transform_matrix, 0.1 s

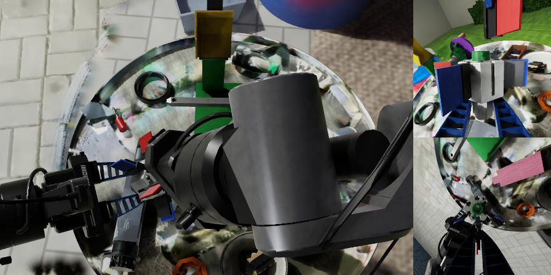R 309 94 233, 26 38 -89, -62 -64 -45, 9. L 347 138 120, 35 -90 -26, -92 -29 -26, 30. Camera 126 34 797, 41 1 -91, 3 -100 0
right matrix: 0.737 -0.624 0.259 0.309 -0.672 -0.637 0.377 0.094 -0.070 -0.452 -0.889 0.233; gripper: 0.009
left matrix: -0.152 -0.923 0.354 0.347 -0.334 -0.289 -0.897 0.138 0.930 -0.255 -0.264 0.120; gripper: 0.030

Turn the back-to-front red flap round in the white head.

right matrix: 0.668 -0.690 0.280 0.317 -0.735 -0.551 0.396 0.089 -0.119 -0.470 -0.875 0.233; gripper: 0.000
left matrix: -0.153 -0.923 0.354 0.347 -0.335 -0.289 -0.897 0.138 0.930 -0.256 -0.265 0.120; gripper: 0.000
